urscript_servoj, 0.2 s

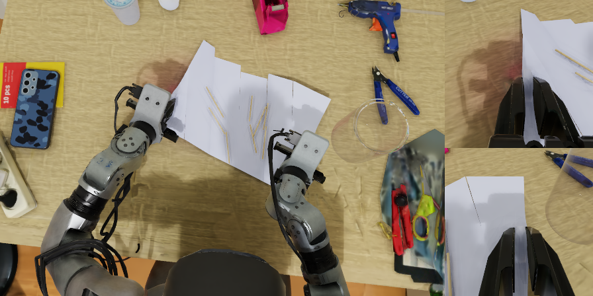R joints -23 -12 18 -20 45 40 -62, 319 -140 57, 79 -30 -53, -34 -94 2, 9. L joints -30 46 -16 -9 -53 44 10, 358 150 53, 76 -26 -59, -32 -95 1, 9. Camera 149 32 844, 16 0 -99, 14 -99 2
servoj([-0.3956, -0.2041, 0.3226, -0.3433, 0.7879, 0.6971, -1.0776]) # right
rq_move(228) # right
servoj([-0.5287, 0.8051, -0.2763, -0.1508, -0.9224, 0.7678, 0.1687]) # left
rq_move(228) # left

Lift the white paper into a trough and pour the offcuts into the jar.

servoj([-0.4480, -0.1980, 0.2826, -0.3819, 0.8574, 0.7917, -1.1309]) # right
rq_move(255) # right
servoj([-0.5817, 0.7977, -0.2438, -0.1875, -0.9941, 0.8518, 0.2322]) # left
rq_move(255) # left
